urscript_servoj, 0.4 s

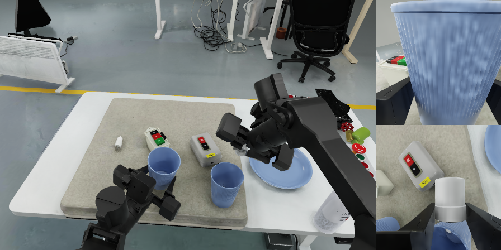R joints 20 112 121 -68 -8 37, 436 -67 136, 42 30 -86, -16 -90 -39, 27. L joints -11 85 24 57 12 11, 392 137 66, 92 -40 -6, -40 -90 -19, 64. Camera -1 38 605, 74 6 -67, 9 -100 2
servoj([0.3429, 1.9615, 2.1061, -1.1948, -0.1451, 0.6388]) # right
rq_move(174) # right
servoj([-0.1878, 1.4907, 0.4253, 0.9976, 0.2178, 0.2002]) # left
rq_move(66) # left

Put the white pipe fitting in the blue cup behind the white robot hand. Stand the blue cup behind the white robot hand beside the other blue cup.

servoj([0.5526, 1.9175, 2.1632, -1.2634, -0.2369, 1.2603]) # right
rq_move(205) # right
servoj([-0.2288, 1.5592, 0.4340, 1.0960, 0.3782, 0.4219]) # left
rq_move(99) # left
